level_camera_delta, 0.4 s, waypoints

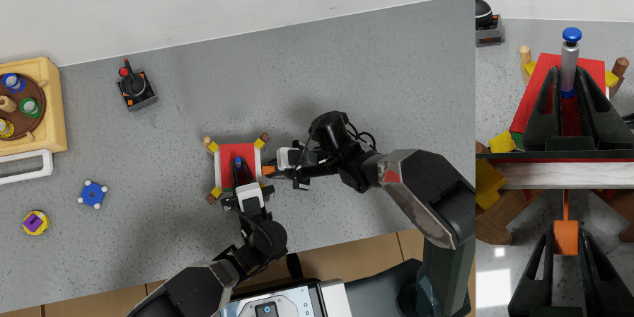R 77 860 154, -80 59 -3, -4 0 100, 19. L 2 769 146, -25 16 95, 97 -1 26, 12. Camera 902, 0 98 21, 100 0 0

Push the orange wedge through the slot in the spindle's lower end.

R501499499501499501481 L502501498500501500488
